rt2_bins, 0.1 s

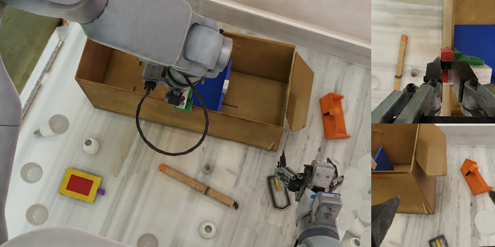R 414 -206 236, 80 13 -58, 14 -99 -2, 101. L 441 119 265, -1 15 -99, 100 5 0, 12. Camera 110 -14 1211, 29 9 -95, 30 -95 0

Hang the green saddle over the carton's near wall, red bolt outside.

0 128 128 128 128 128 128 0 128 128 125 128 128 128 255
